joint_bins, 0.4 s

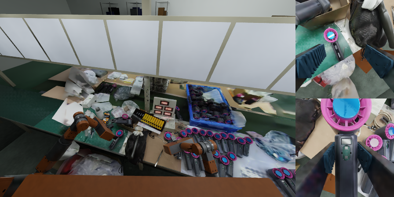R joints 100 -93 -102 -114 3 94 -6, 373 -158 125, 47 17 -87, 34 -94 0, 35. L joints -103 -75 124 -125 -29 104 -4, 420 251 164, 20 -31 -93, -71 -70 8, 69. Torso joints 261. Base. Camera 57 -1 821, 75 1 -66, 1 -100 0

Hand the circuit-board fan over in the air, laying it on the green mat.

150 140 127 131 180 150 80 0 110 135 126 120 74 118 169 233 128 128 128 128
